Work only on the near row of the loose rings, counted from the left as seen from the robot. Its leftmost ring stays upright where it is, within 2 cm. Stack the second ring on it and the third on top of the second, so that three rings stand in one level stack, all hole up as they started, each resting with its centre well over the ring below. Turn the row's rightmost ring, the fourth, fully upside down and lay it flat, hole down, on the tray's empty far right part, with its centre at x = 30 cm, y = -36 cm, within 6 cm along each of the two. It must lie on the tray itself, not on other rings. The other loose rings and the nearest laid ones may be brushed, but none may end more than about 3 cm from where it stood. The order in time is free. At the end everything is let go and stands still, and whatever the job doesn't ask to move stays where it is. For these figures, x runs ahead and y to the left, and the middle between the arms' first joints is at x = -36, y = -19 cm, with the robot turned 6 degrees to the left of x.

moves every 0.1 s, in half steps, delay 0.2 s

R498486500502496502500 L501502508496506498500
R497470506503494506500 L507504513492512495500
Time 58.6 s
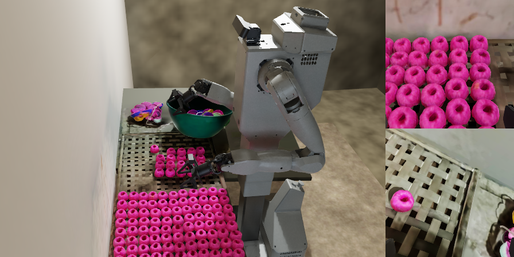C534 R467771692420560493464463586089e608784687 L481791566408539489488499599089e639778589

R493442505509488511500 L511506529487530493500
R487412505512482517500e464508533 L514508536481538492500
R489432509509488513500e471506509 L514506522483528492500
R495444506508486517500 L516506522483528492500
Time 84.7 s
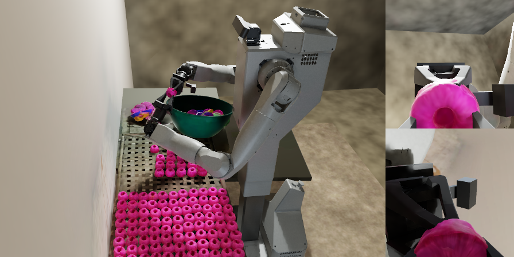C534 R471727655466517408514404477041e571760765 L472726658545437564589524461036e532764558

hold
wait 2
L500500500500500500525
L502500500500500500525
L500500500500500500515
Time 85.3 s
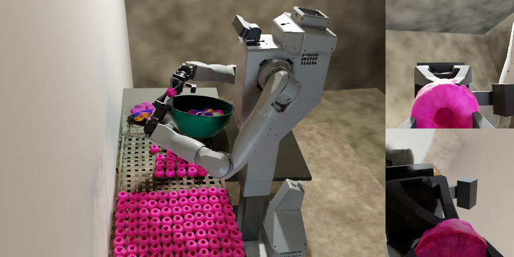C534 R471727655466517408514404477041e571760765 L472726658545437564589524461040e532764558

hold
hold
hold
hold
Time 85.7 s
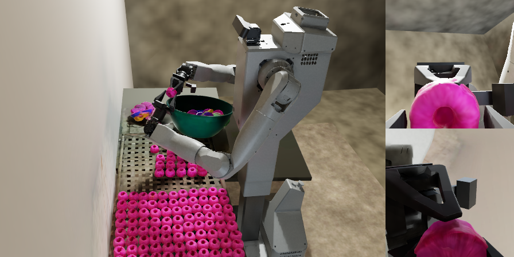C534 R471727655466517408514404477041e571760765 L472726658545437564589524461059e532764558

R503500508 L495508491
R506498519 L490516483
R487514533510498497500 L479530470
R468538539521494492500e468440553 L474538463
R429558545533494491500e428424557 L468542460
R405564544543492490500 L468540459
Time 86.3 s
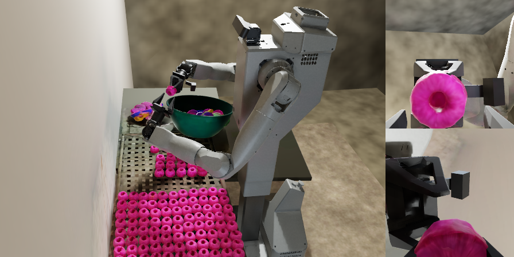C534 R469727659467520408514404475041e570756768 L469729654545437563589524461059e532764558

R389568545547492491500e383434520 L471536465
R374574547551490489500e371440503 L475530469
R366594554560488486500e358440491 L482520478e491490493
R351610563568488483500e346442476 L487512487e491490491
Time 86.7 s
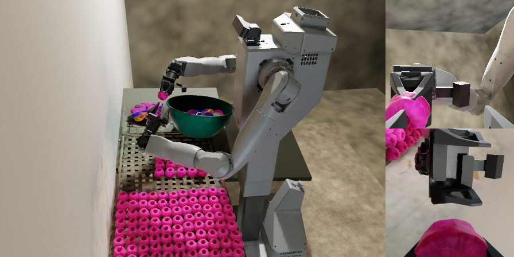C534 R458738665472539412510410457041e558747774 L463738646544437564589524461059e532763557

R344632566576486482500e337444463 L495504493
R342654568585484479500e328446448
R348680567591482477500e323432445
R352700567599482476500e313410444
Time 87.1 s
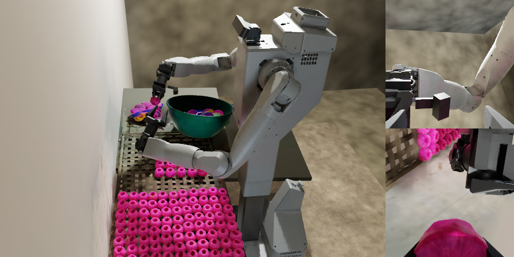C534 R447749668478556420507419442041e546743773 L461740644544437564589524461059e530762557

R365722562603480474500e307402438
R375746563611478473500e303396425
R383766566618478472500e298396411
R388784573623476473500e292398390 Le493492489
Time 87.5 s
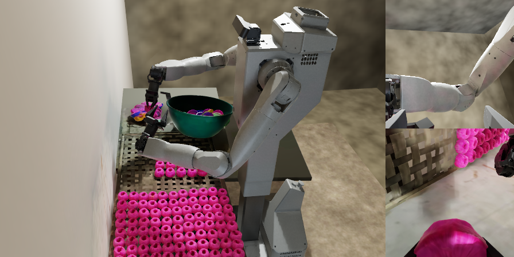C534 R439763670486571431504431428041e535739770 L461740644544437564589524461059e530762557

R393800577630474471500e287402367 Le493490489
R397816582636474470500e281406339
R401816586633474474500e289416325
R406816589631474475500e299432308
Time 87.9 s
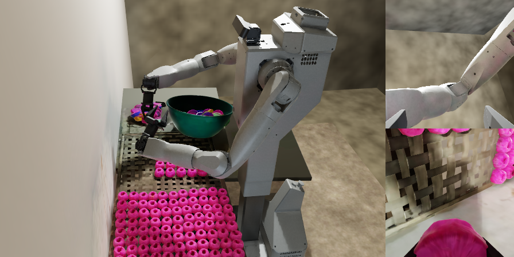C534 R435781669495583445503445416041e524736765 L461740644544437563589523461059e530761556

R410792591619476480500e322448315
R416764592606478487500e349462326
R423712587589482493500e375470346
R432648571568486499500e406476378
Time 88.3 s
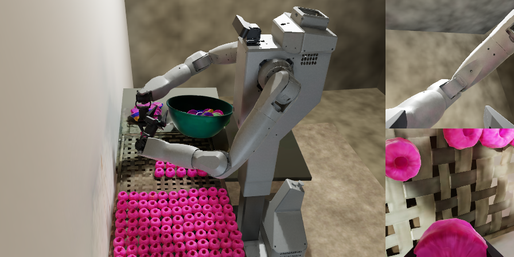C534 R431806670506594468504468406041e511733754 L461739644544437564589524461059e529761556

R443578548544490503500e436480415 Le495492491
R456520520520494504500e465486452 Le495492491
R475488493
R492494499
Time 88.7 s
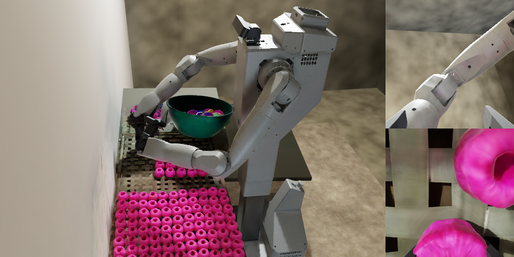C534 R425832680511599502512501401041e499730739 L462740644544437563589524461059e529760555

R502502504
R502502504
R502504502
hold
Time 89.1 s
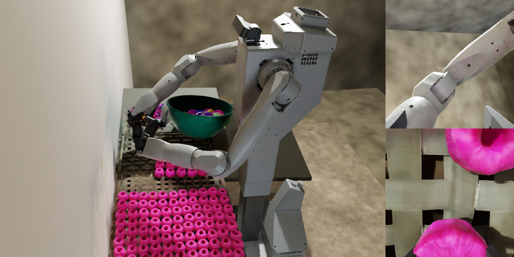C534 R422829679509600501512500401041e497729737 L461739643544437564589524461059e529760555

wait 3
R502508498
R500512500
R500514500
R502514498
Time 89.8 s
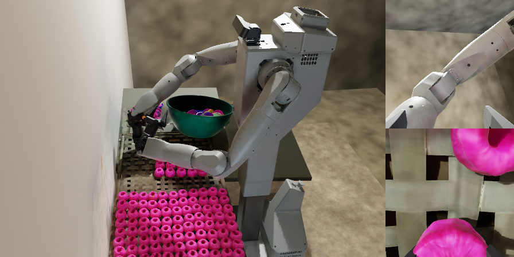C534 R422829680509600502512501401041e497729737 L461740644544437564589524461059e529760555

R503514492
R501514490
R501516492
R500500500
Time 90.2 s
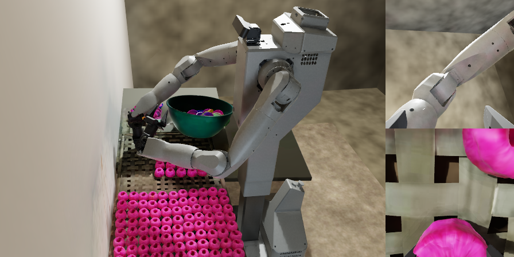C534 R422832681509600503511502401041e498730736 L461740644544437564589524461059e529760555

R500500500
hold
R500502496
R500502496500500500520
R500502498500500500520
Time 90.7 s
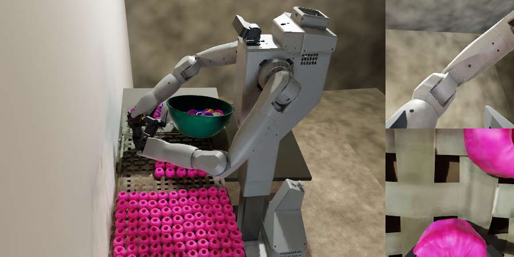C534 R422832681509600503512502401041e498731736 L461740644544437564589524461059e529760555

R500502498500500500512
hold
hold
hold
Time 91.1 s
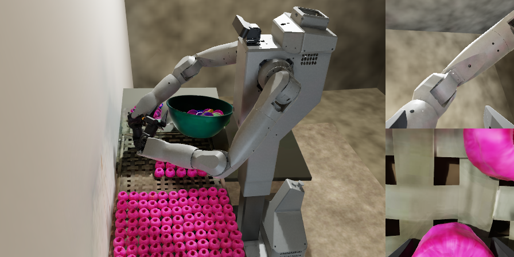C534 R422833681509600503512502401059e498731736 L461740644544437564589524461059e529760555

R500484500
R500468500
R500446498
R493426505
R489416509
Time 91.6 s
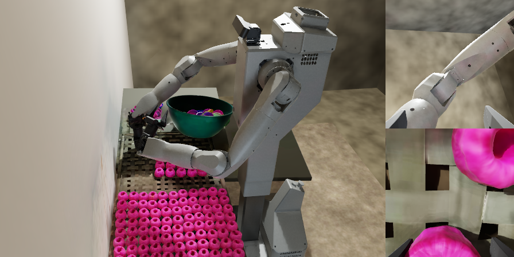C534 R424831680510599503512501401059e498729737 L461740644544437564589524461059e529760555

R489416509
R492432503
R494448501
R496474504
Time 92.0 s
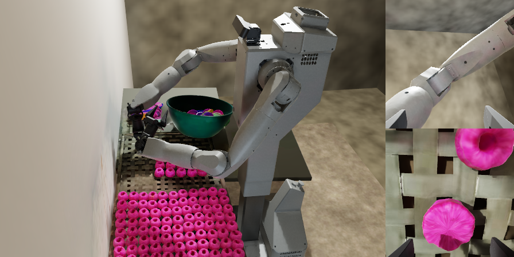C534 R423816681510599503512502401059e497723742 L461740644544437564589524461059e529760555

R498490504
hold
hold
hold
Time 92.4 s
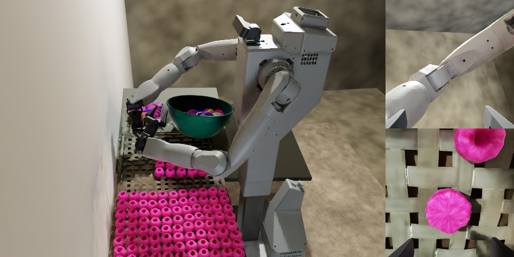C534 R423812681510600503512502401059e497720744 L461740644544437564589524461059e529760555

hold
hold
hold
hold
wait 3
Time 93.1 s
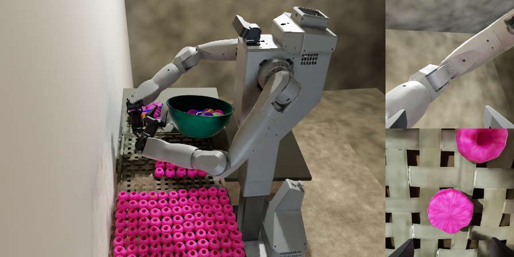C534 R423812681510599503512502401059e497720744 L461740644544437564589524461059e529760555

hold
hold
hold
hold
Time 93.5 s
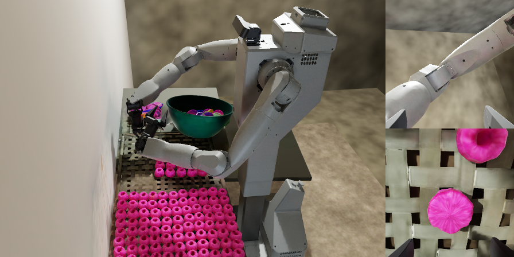C534 R423812681510599503512502401059e497720744 L461740644544437564589524461059e529760555

done
